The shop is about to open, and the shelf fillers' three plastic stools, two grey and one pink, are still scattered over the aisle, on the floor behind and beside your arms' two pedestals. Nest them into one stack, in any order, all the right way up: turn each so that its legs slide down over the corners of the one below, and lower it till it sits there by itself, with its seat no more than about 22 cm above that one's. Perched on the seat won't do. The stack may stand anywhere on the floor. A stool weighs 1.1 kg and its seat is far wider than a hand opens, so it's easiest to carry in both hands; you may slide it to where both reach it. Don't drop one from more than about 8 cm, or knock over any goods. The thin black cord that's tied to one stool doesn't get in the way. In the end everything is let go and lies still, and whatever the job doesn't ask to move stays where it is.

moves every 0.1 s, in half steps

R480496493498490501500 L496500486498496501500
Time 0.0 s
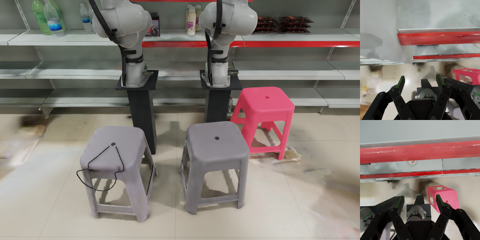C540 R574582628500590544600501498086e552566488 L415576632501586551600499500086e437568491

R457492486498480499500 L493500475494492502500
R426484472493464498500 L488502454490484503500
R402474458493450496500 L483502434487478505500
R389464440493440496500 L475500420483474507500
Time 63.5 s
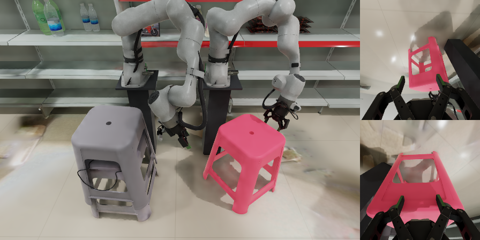C540 R638730495473595486553502415086e639583580 L512714455549587502494501600086e503576538

R428524391490528515500 L498512486503490497500
R426524391490528515500 L498512486503490497500
R423522396491528515500 L498514486503490497500
R422522399491528515500 L498514486503492497500
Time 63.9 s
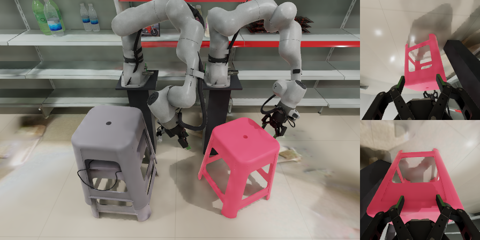C540 R628730482467594488541503409086e640588572 L511714454549587503492501600086e502577536

R421522403491526515500 L496514486503492497500
R417522406491526513500e499548424 L496514486503490497500
R417522412491526513500e496544420 L496512486503490497500
R416522417493526512500 L498512486503490495500
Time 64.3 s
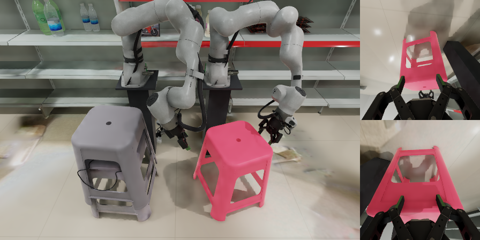C540 R618731471462592490530502405086e640591563 L510714453548587504490501599086e502577535

R420520422493526512500 L498512486503492495500
R421518428495524512500 L498512486503492497500
R430518438495520512500e489534435 L497512488503492497500
R438520446495518512500e489528441 L499512490503492497500
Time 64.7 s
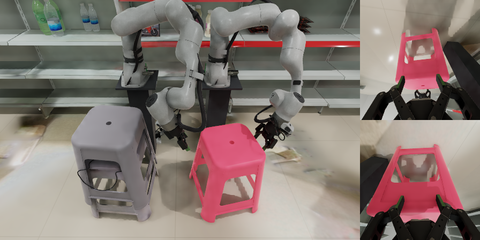C540 R609731463459591494519502402086e639593554 L510714451548587504488501599086e502578534

R452520459494514510500 L500514492505492497500
R462520466496510507500 L500514494505492497500
R474520478496506507500 L500514494503494497500
R479520483496504507500 L500512494503494495500
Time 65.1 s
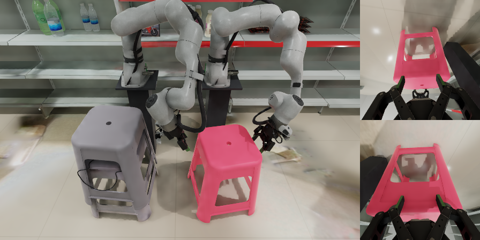C540 R605731460458591495515502401086e638593549 L510714451548587506487501599086e501579534

R482520486496504507500 L500512494503496495500
R482520486496504507500 L500512494
R482520486496504507500 L500508494
R482520486498504507500 L501504496
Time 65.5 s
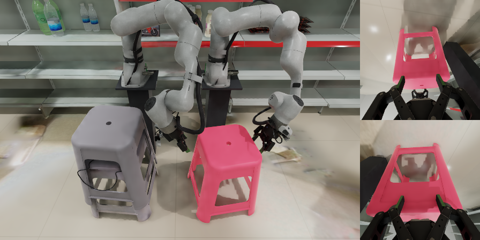C540 R605731459457590495515502401086e638594549 L509715451550586508486500599086e501580532

R482518488498502507500 L504500499
R485514491 L504498501
R492510494 L504498501
R499504498
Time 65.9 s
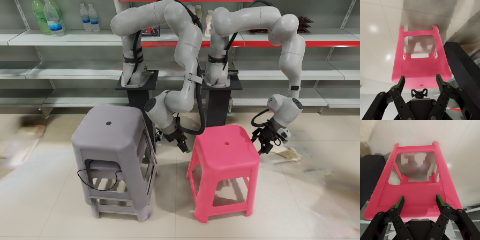C540 R602734458455589495514501401086e638597548 L510716450550586508485500599086e501581532

R504498501
R507496502
R507494502
R507494502
R507494502
R507494502
R505494503
R505494503
R505494503
R505494503
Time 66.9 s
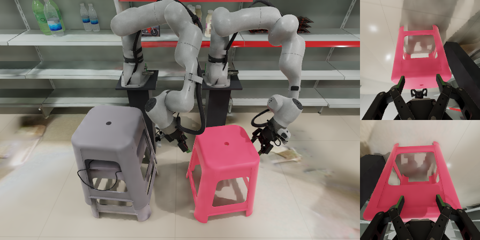C540 R603734458455589495514501401086e638597548 L510716450550586508485500599086e501581532

R503496503
R501496502
R499498502
R497498503
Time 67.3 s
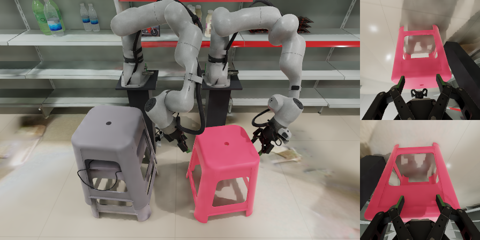C540 R603733458455589494514501401086e638597548 L510716451550586508485500599086e501581532

R495498503
R497498503
hold
hold
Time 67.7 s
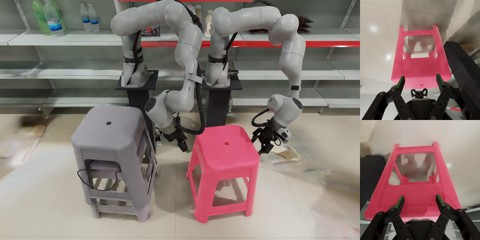C540 R603733458455589495514501401086e638597548 L510716451550586508485500599086e501581532

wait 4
R503506505499500502500 L508518500499500498500
R507512511500500506500 L518540504501500496500
R511522520497500513500 L533574506502500491500
R517530525494502518500 L543606505501498489500
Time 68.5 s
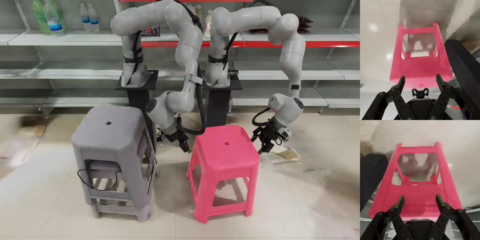C540 R604733461453588496515504401086e638597550 L513719452553585507487500599086e501583532

R519540524493502520500e500542523 L546630500501496487500
R518550520489502521500e496552518 L543644497501496487500
R508570508490502523500 L535644493502496483500
R499586498490502523500 L530640490503496481500e441614426
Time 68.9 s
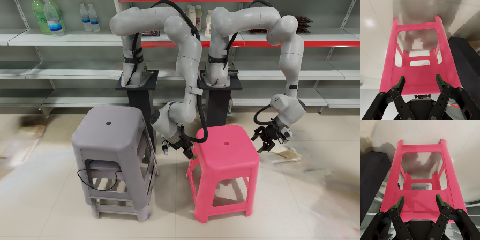C540 R607738467444583495515504401086e638601553 L520735455558581508487499599086e499595528

R484596486488502526500 L530626488502494477500e433606425
R472602479489502528500e466608465 L533612485501496473500
R458592474489500528500e466596455 L545586482501498473500
R449580472490502523500 L555570488502498475500
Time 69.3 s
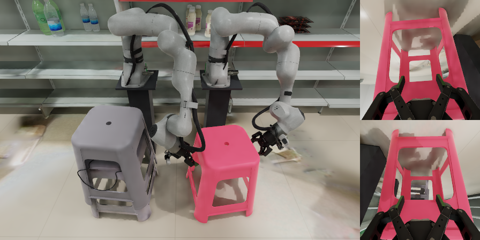C540 R603748467433574492515504401086e636611551 L524748454566574509487499599086e492606520

R447564472491504519500 L565554495502496475500
R445552473491504519500 L571544502502494475500
R453512477492504517500e485514458 L559506505500494477500
R456474483492504517500 L552466503502496477500
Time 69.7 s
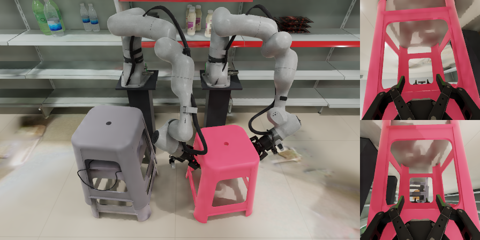C540 R597752465428568490515502401086e633615547 L530753455571570510487500599086e489612518

R459438484493504514500 L552428501502496477500e500456484
R455408485494504516500e518432489 L559398503504496474500
R451402486496504516500e518424489 L562388507504496476500
R448404491495504514500 L561390513502494477500
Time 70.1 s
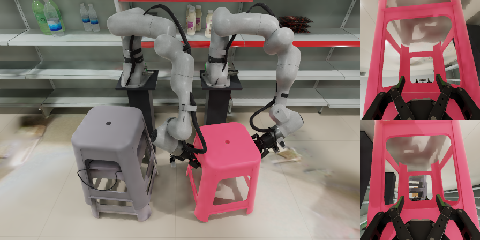C540 R597744463425565488517501401086e635610546 L531746452574566509488500599086e489608517

R448432497497508511500 L555412521503492481500
R444454498496508509500 L550434526504492482500
R444472498496506509500 L548452527505492486500
R444480498496506509500 L548460527505492486500
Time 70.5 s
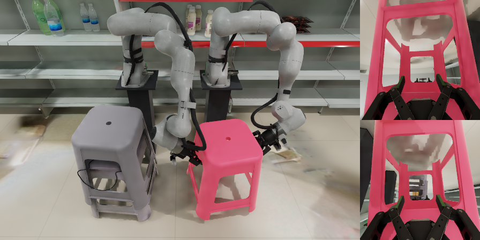C540 R597739463425565489516502401086e636604546 L532741452576565508489501599086e490603517

R445484496496506509500 L550462524505492486500
R449484495496506509500 L551460522505492486500
R449484495496504509500 L553460521505492486500
R451484494496504509500 L553458519505492486500
R451484494496504509500 L553458519505492486500
R443458494496506509500 L545432521504492484500
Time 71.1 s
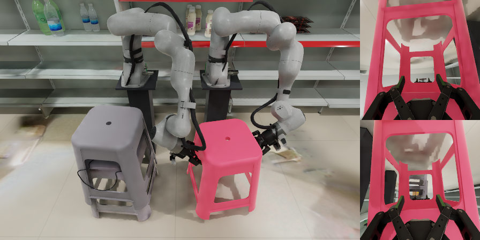C540 R596739463425565489516502401086e636604546 L531741453576565508489500599086e490602517

R436430494494506510500 L539406521504492484500
R425382491494508510500 L526360522504494484500
R417344491495508512500e514388513 L516322521504496484500
R411318492497508511500e511366518 L510294524504496484500e523338531
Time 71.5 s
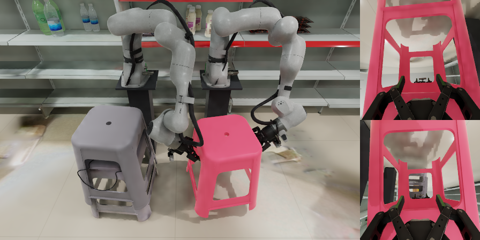C540 R592726461423563489515501401086e637596547 L528730452576564508490501599086e491593518

R409308501498510509500 L506280530504498482500e516326539
R409308507500510506500 L501280537504498484500
R410310511500510506500 L499286544506498484500
R413314515500508506500 L497288544506498484500
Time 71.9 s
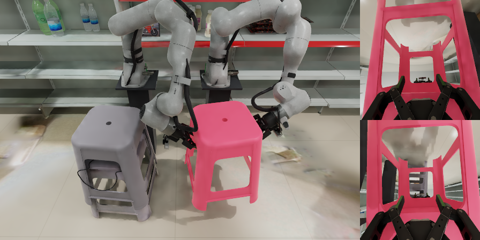C540 R585701459422561491512500401086e638577551 L522705451577563505492502600086e493572522

R415316514502508508500 L497288544508498483500
R414316512502508508500 L497288542508498483500
R416318510502508506500 L498288540508498483500
R417320507501508504500 L498288538508498483500
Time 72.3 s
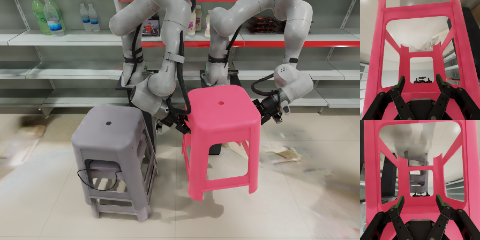C540 R577675459420560492510500400086e634561557 L515680452578563504493502600086e489553528

R422324508501508502500 L498290538509500485500
R423326508502508501500e448392538 L498290538507500486500
R423328508501508502500e446400537 L499290535507500486500
R425328505501510502500 L498292533507500486500
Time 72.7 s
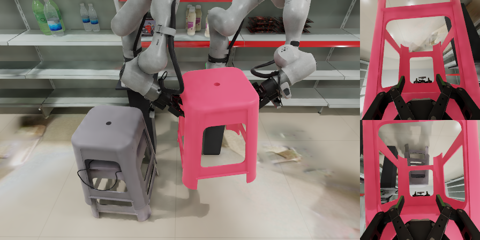C540 R570651459420559494508500400086e628547564 L508655453578562502495502600086e479534537

R424328503501510502500 L500294531507500486500
R426328501501508502500 L499294529506500484500
R426328501501508502500 L501294527504500484500
R425328499499508502500 L509314525504498484500
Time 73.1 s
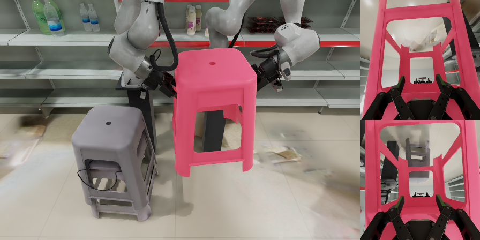C540 R563627459421561496505501400086e620536570 L500631454577564500498502600086e463518548

R440374501499508504500 L517344525506498482500e376438562
R438372500500506506500 L516348523507496480500e463474572
R427364497500508508500 L505350519507496486500
R417342491498508509500 L491338515503496495500
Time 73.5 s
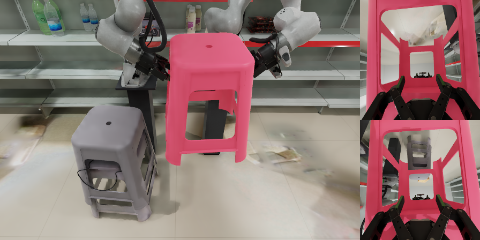C540 R557612459421562499503502400086e616531574 L495612456583556499501500600086e450511557

R406334488496508509500 L479338514
R399334487494508510500 L471340514500496506500
R390346490494510510500 L463352516500496506500
R383354494496510509500 L456362520502496506500
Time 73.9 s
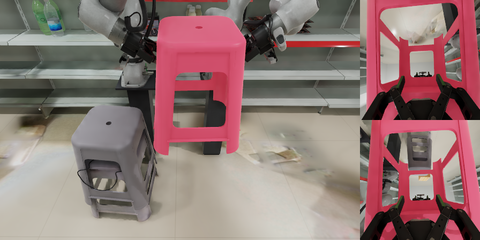C540 R546595458422562500501502400086e613529575 L484594456583556497503501600086e456512565

R372366494496510509500 L445376521503498503500
R362374493497510511500 L437386519
R349386492497510511500 L424400518502498501500
R340396488496510509500 L413408515
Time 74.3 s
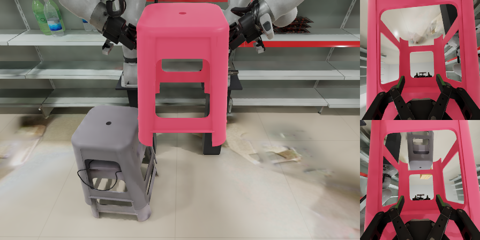C540 R530584458422562504497502400086e610526571 L468583458582557494507500600086e457513568

R328410489496510509500 L402420513502498501500
R319418488496510509500 L393430511e476492471
R311430488494510510500 L385442510499496498500
R302436488494508508500 L380452509501494496500
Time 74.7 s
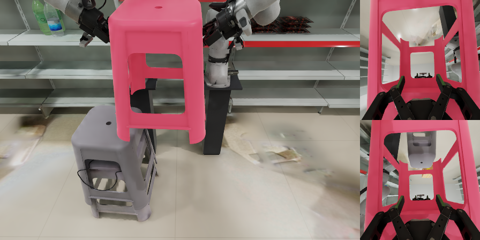C540 R508581457422562507493503400086e606523563 L446579460580559490512500599086e452511564

R299442489494508508500 L376458508501494496500
R297444489494506508500 L375460506500492494500
R297446489494506508500 L375462504500490494500
R297448489494506510500 L374462502502490493500
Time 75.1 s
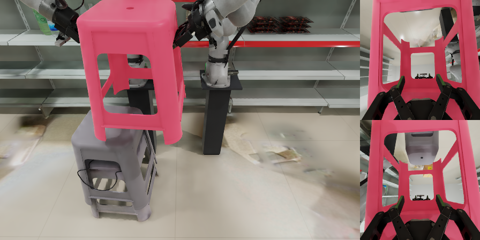C540 R483582458422562509490503401086e596518551 L421580462579560487515501599086e440509559

R295450490496504509500 L374464500502488493500
R295452490494504510500 L373466498502488491500
R305452489494502510500 L385468495500486492500
R317450490492502510500 L395468494500486492500
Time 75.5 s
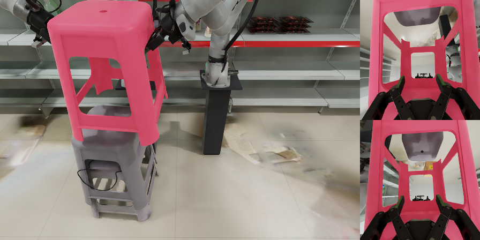C540 R460585458423562511489504401086e582515542 L397582463579560486517500599086e421509555

R338446489492502510500 L418466495500484492500
R356442488492502510500 L436464494500484494500
R377438489493502512500 L457460495500484494500
R392434491493502514500 L473458499500484494500
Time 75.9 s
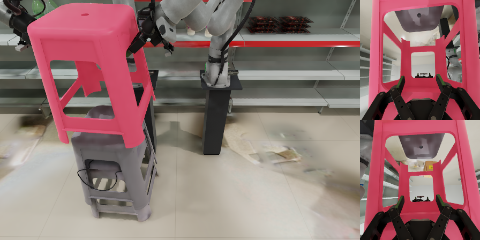C540 R445587457424564510490504401086e569513538 L382585462580559486517501599086e407512554

R411432492493502514500 L492454502501486496500
R424432495494502516500 L505454505503486495500
R437430496494504516500 L518452506503486495500
R446430498494504516500 L527452507503486497500
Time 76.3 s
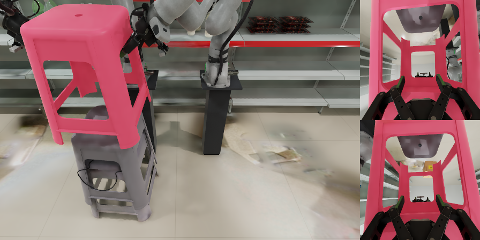C540 R440587457424564510490503401086e564513537 L378585461580558486516502599086e402514553

R450430497494504516500 L531454508503486497500
R452430498496504516500 L532454510503486497500
R452430498496504516500 L534456510503486497500
R452430498496504516500 L534456510503486497500
R452430498496504516500 L534456510503486497500
R452430498496504516500 L534456510503486497500
R450432497496504516500 L530466513503486497500
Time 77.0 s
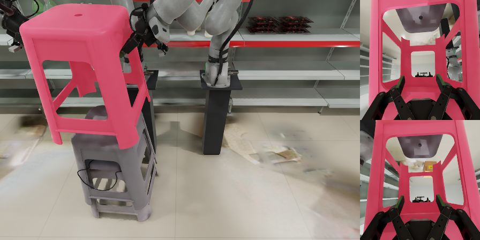C540 R440587457424564510490503401086e564513537 L377584461580558486516502599086e401514553

R448436497496504516500 L528476513503486497500
R447460495494502516500 L529504515503486497500
R447482495494502518500 L528530513503486497500
R448518493494502518500 L530564511502486499500
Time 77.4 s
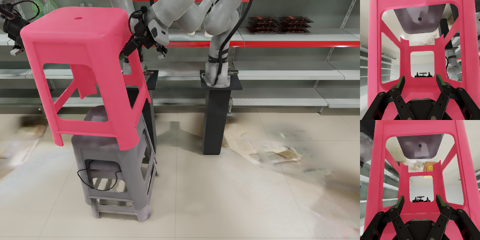C540 R439591457425565510490503401086e563514535 L377589462581557487515501599086e399515552

R451550494496502518500 L531588508502488499500
R453572494497502519500 L533602508502488499500
R453582494497502521500 L533606506502488499500
R450590492497502521500 L530610504502490499500
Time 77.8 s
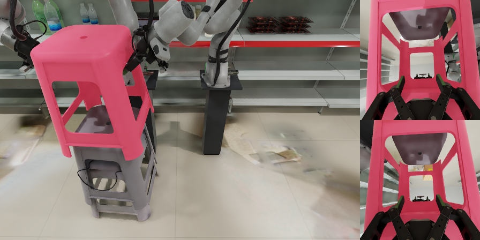C540 R440608458425566509490502400086e563518527 L378608463581557488514501599086e393518551

R448594491497504521500 L528610503502490499500
R446600489499504521500 L526612504502490499500
R443606488499504519500 L523614502502492499500
R443612486497504519500 L523616500501492498500
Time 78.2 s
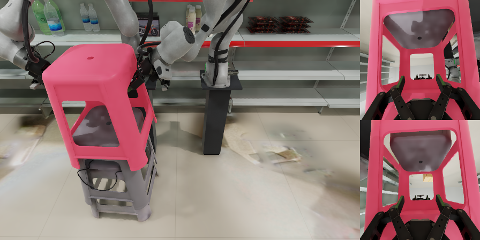C540 R441629458424565509490503400086e565527514 L379630463581558489514500599086e385523548

R443616486496504518500 L522616498499492498500
R441612487496504518500 L520616497499490498500
R440608485498502517500 L519614495499490498500e441560474
R439588481496502518500 L519598493499492498500e448556476
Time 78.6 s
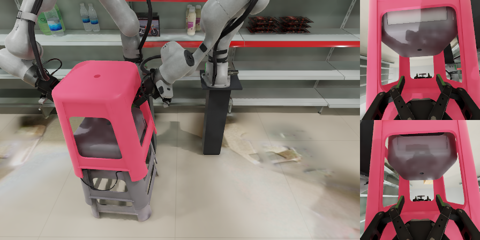C540 R442651459424565510490503401086e566541501 L379650464581558489513500599086e377531544

R438570477496502518500 L516584492499492498500
R438556477498502517500 L515570488499492498500
R436548477498500515500 L515564488499492498500
R442540476498500515500 L509556487500492500500
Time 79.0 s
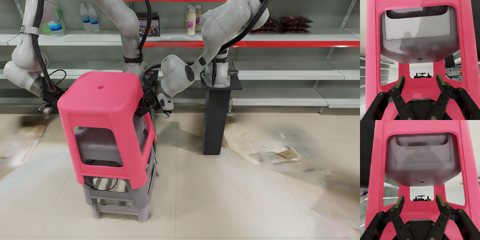C540 R442664459424564510489503401086e567553494 L380663464581557489513500599086e370539542

R449536478495500514500 L504552491502492499500
R461530477495500514500 L496546491501492498500
R475528477495500514500 L486540493501492498500
R488526476497500511500 L476536494500492500500
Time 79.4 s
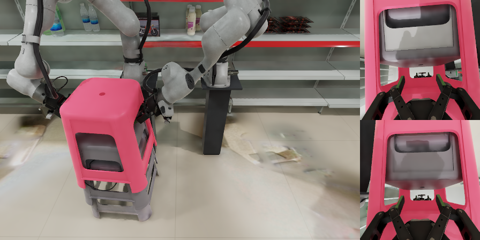C540 R442672459423562511489503401086e567560491 L379671464582557490513500599086e366545540

R502526475497500511500 L465532495500492500500
R504516474494500510500 L462520496501494502500
R503508472494500510500 L458506497499494502500
R495502474494500510500 L462492498499494502500
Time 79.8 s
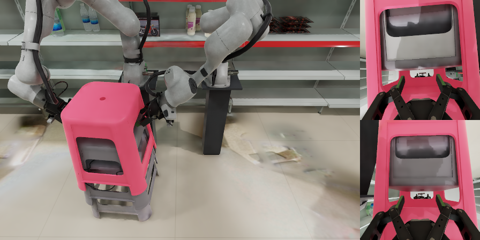C540 R444675459422562510490504401086e570564490 L377677463582556489514500599086e364550539

R491500480494502508500 L465488501499492504500
R489500482494502508500 L470486504501492502500
R487502483494502508500 L473488507501492502500
R489502482494502508500 L475488507501492502500
